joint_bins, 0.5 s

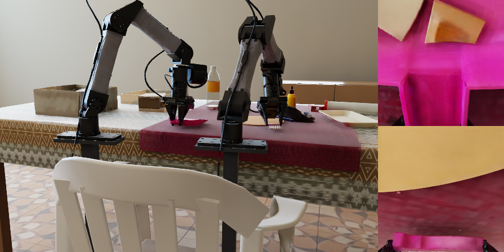R joints -17 127 92 -82 14 -25, 278 -356 23, -50 -10 -86, 19 -98 0, 49. L joints -51 108 72 -60 4 -42, 187 -15 26, -12 5 -99, -16 -99 -3, 26. Camera -1063 -323 261, 96 20 -19, 21 -98 0

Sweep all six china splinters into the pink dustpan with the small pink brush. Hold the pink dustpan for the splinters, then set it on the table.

128 128 129 128 128 128 20 128 128 128 128 129 128 0
